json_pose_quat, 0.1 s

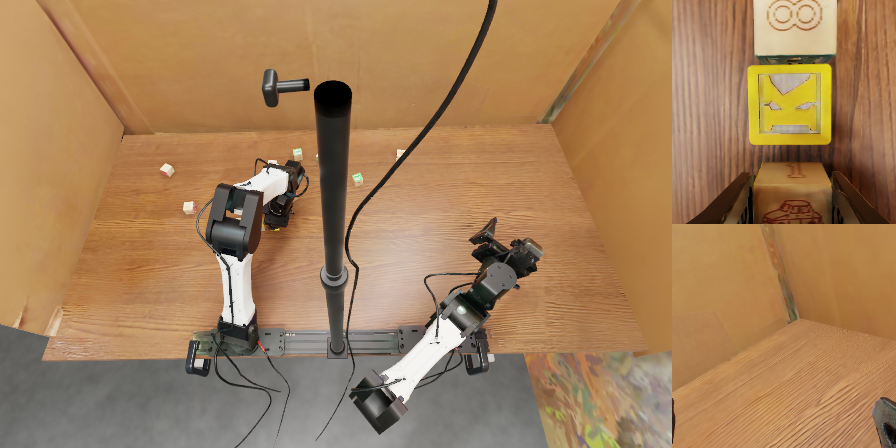R 197 -404 239, 83 -55 -4, -53 -78 -32, 97. L 362 210 26, -1 35 -94, 100 -1 -1, 30. Camera -172 -8 989, 48 2 -88, -1 -100 -2
{"right": {"position": [0.197, -0.404, 0.239], "rotation": [0.090, 0.650, -0.315, 0.686], "gripper": 0.097}, "left": {"position": [0.362, 0.210, 0.026], "rotation": [0.129, -0.700, -0.691, -0.123], "gripper": 0.030}}

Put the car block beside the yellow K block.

{"right": {"rotation": [0.090, 0.650, -0.316, 0.686]}, "left": {"position": [0.363, 0.218, 0.028], "rotation": [0.135, -0.695, -0.693, -0.135], "gripper": 0.018}}
